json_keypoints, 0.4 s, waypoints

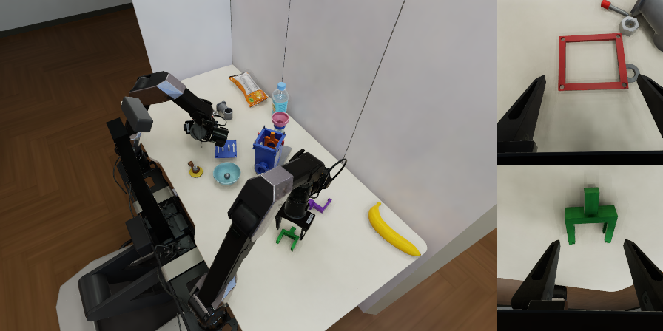R 297 -292 54, -17 -14 -98, 46 -88 5, 69. L 283 270 44, 34 74 -58, 91 -41 0, 96. Camera -15 -563 831, 34 54 -77, 85 -53 0
{"right": {"points": [316.9, -274.9, 170.7, 276.2, -252.6, 51.3, 317.7, -331.6, 55.9]}, "left": {"points": [242.9, 181.2, 112.8, 336.5, 246.4, 43.9, 230.4, 294.4, 43.4]}}

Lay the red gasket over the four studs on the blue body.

{"right": {"points": [316.8, -274.8, 170.5, 276.0, -252.1, 51.1, 317.8, -332.0, 55.8]}, "left": {"points": [257.3, 209.7, 73.3, 355.1, 279.2, 14.4, 247.8, 327.2, 10.4]}}
